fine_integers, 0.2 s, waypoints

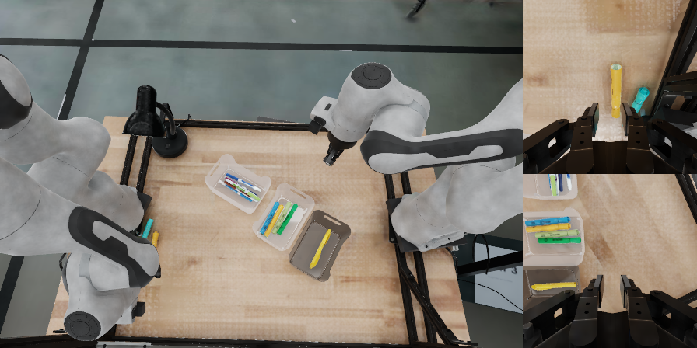R 119 -170 251, 0 0 -100, 85 -52 0, 21. L -149 349 78, 52 -3 -86, 1 100 -2, 28. Camera -305 37 1043, 42 -1 -91, 2 -100 2
11896,-16967,25099,-27390,-15370,31,2082,-14949,34923,7849,96,25979,-370,2778

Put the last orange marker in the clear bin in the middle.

11895,-16983,25109,-27395,-15363,47,2142,-14407,35686,6236,-37,26221,1,2773
